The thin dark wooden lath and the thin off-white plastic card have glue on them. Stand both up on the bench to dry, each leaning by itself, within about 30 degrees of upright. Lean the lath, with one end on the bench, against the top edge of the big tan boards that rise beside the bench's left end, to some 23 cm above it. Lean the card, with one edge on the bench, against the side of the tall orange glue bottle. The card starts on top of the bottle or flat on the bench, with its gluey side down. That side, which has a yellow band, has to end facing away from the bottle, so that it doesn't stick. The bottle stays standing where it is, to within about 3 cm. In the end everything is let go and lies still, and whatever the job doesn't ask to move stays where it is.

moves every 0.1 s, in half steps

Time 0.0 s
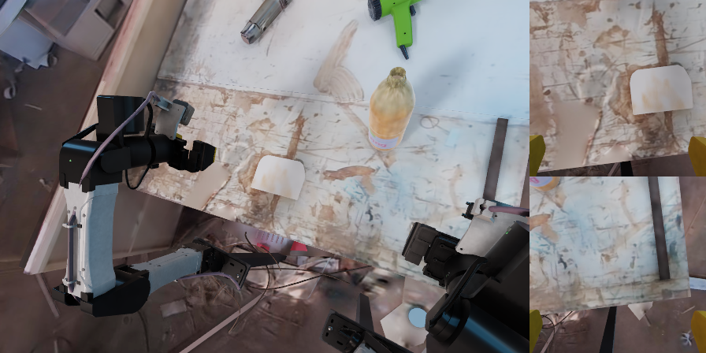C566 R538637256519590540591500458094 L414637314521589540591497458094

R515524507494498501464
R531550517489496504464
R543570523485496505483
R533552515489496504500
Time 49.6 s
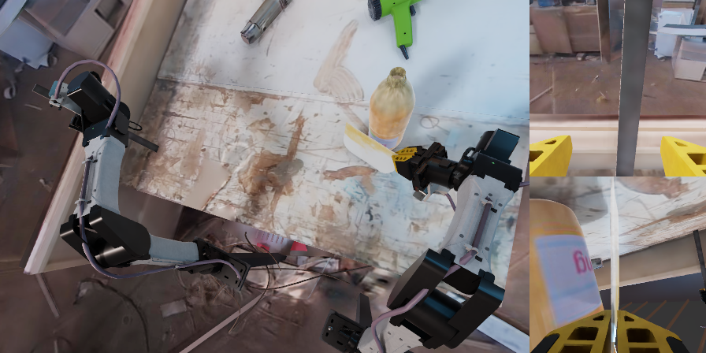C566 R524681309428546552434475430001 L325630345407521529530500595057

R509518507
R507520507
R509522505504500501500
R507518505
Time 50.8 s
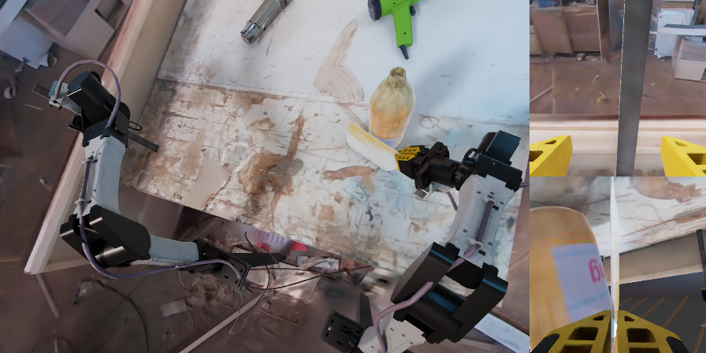C566 R525684311428544553434477429001 L325630345407521529530500595057

R499506496
R499506496
R498504498
R498504498
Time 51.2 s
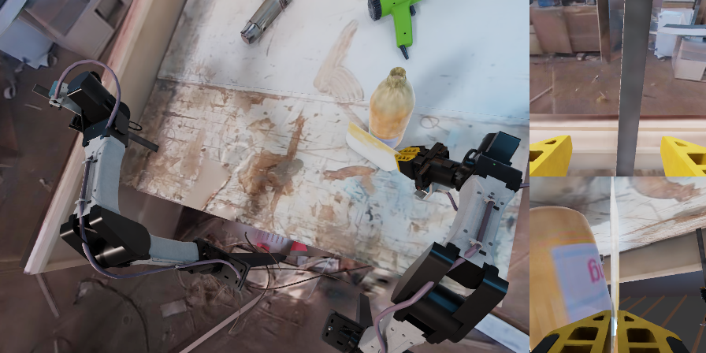C566 R525684311427543553434477429001 L325630345407521529530500595057

R500504498
R500504498
R500504500
R500504498
R500504500498500498530
R500504500498500498530
R500502500498500498517
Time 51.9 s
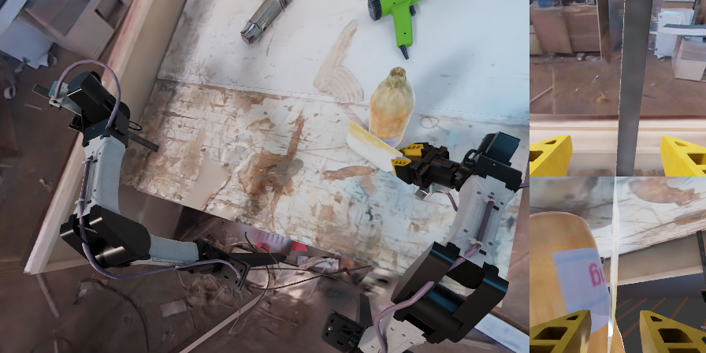C566 R526685310428545553433476429029 L325630345407521529530500595057

hold
R498496500
R498494502
R498494502
R498494502
R516484489
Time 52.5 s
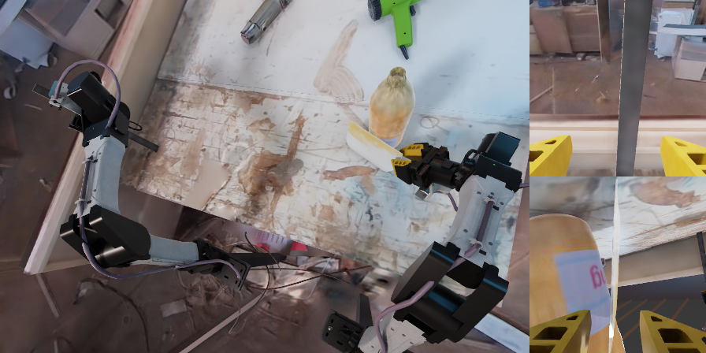C566 R525685310428545552434475430029 L325630345407521529530500595057

R531476478
R546468482508500497500
R544470494515500493500
R536474498515498491500
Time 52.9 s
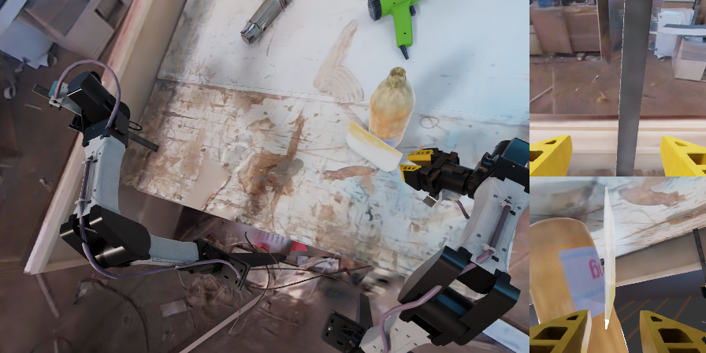C566 R530683306427545551434472431029 L325630345407521529530500595057

R528476495511498494500
R530476495511498494500
R532476497511500494500
R528478499511500494500
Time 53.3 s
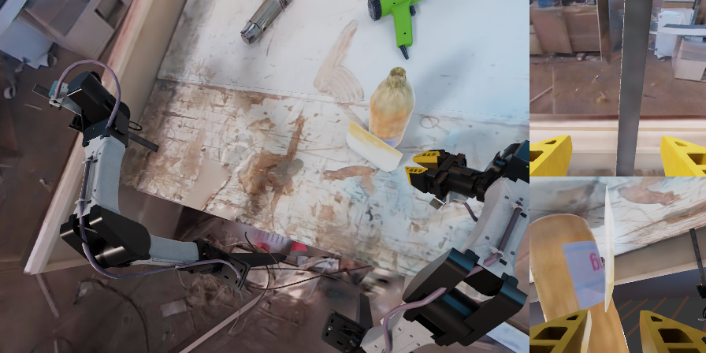C566 R532681304427545551434473430029 L325630345407521529530500595057

R526480498510500496500
R524480498510500496500
R526482498509500494500
R523482502509500494500
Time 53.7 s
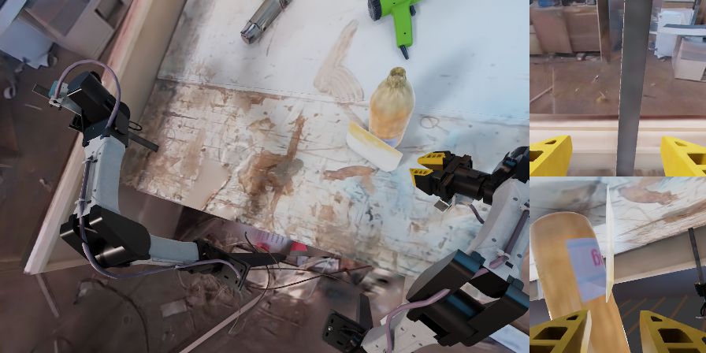C566 R534680302427545551435473429029 L325630345407521529530500595057

R519484505508502497500
R515488505508502497500
R513488504506502497500
R513488504506502497500
R513488504506502497500
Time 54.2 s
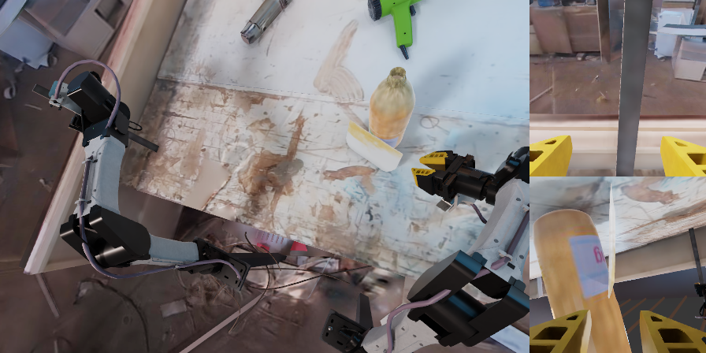C566 R535679302427545552434475429029 L325630345407521529530500595057

R511490504506502497500
R507492503
R501494504
R500494502
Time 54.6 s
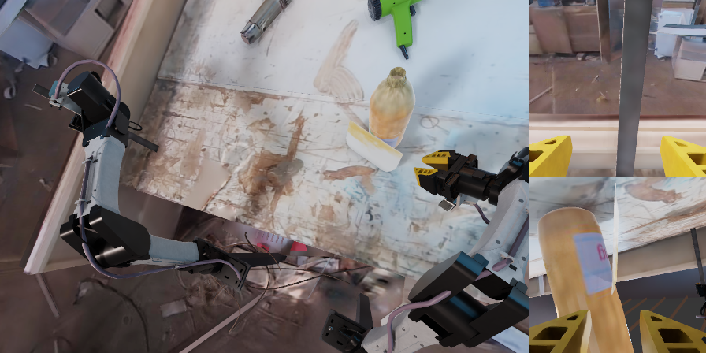C566 R536679302428545552434476429029 L325630345407521529530500595057

R500494502
R500494502
R500496502
hold
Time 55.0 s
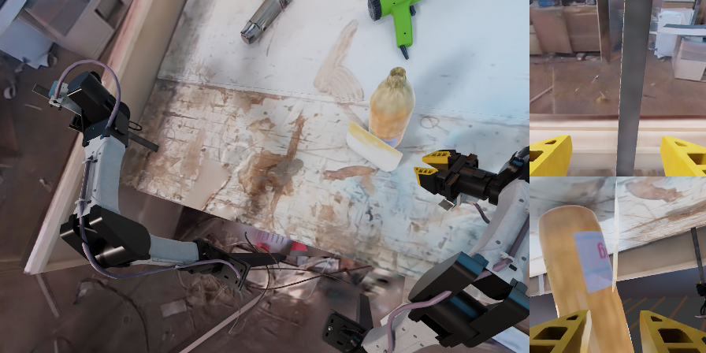C566 R536678303428544553434476429029 L325630345407521529530500595057

hold
hold
hold
hold
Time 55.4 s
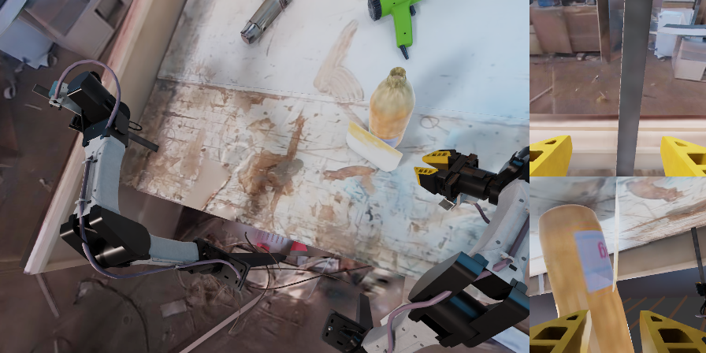C566 R536678303428544553434476429029 L325630345407521529530500595057

hold
hold
hold
hold
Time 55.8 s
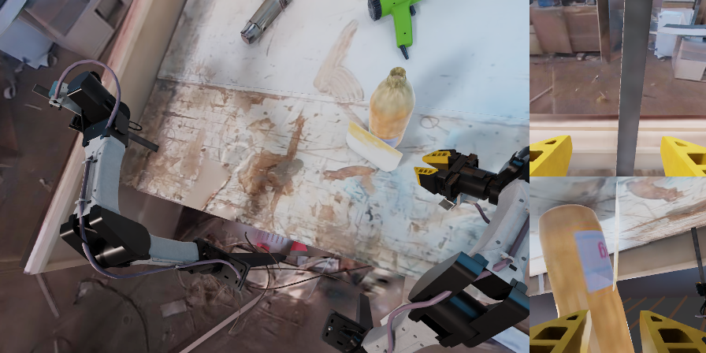C566 R536678303428544553434476429029 L325630345407521529530500595057

done
